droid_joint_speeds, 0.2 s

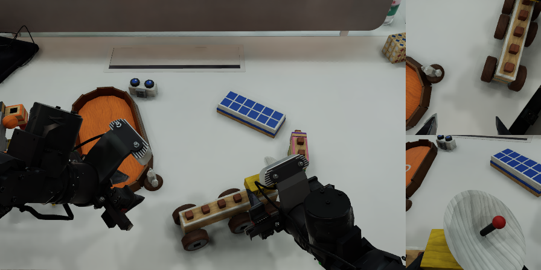R joints 35 77 28 26 8 1, 331 -102 110, 82 40 -41, 45 -90 1, 62. L joints -23 74 65 -45 15 24, 292 130 176, 39 -46 -80, -78 -63 -1, 48. Camera -1 3 698, 61 1 -79, 0 -100 -2

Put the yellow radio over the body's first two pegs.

[0.01, 0.03, -0.02, 0.03, 0.00, 0.00, 0.46, 0.00, 0.00, 0.00, 0.00, 0.00, 0.00, 0.45]
